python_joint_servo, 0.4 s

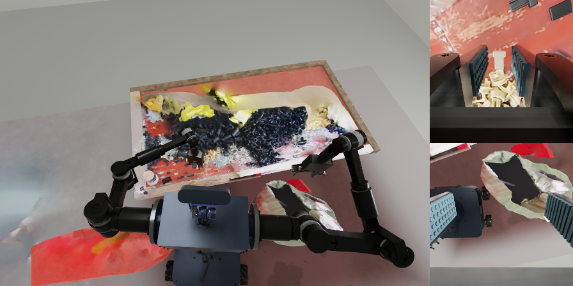R joints 33 -2 -113 103 118 27, 279 -464 367, 3 2 -100, -4 -100 -2, 84. L joints 16 85 -58 103 -81 -44, 421 97 36, -1 0 -100, 16 99 0, 25. Camera -129 -31 1429, 47 1 -88, 5 -100 1
right.servo_j([0.571, -0.040, -1.974, 1.803, 2.061, 0.474])
right.gripper.move(0.084)
left.servo_j([0.278, 1.485, -1.006, 1.790, -1.408, -0.776])
left.gripper.move(0.025)

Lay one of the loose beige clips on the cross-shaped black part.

left.servo_j([0.301, 1.492, -0.990, 1.808, -1.391, -0.765])
left.gripper.move(0.028)
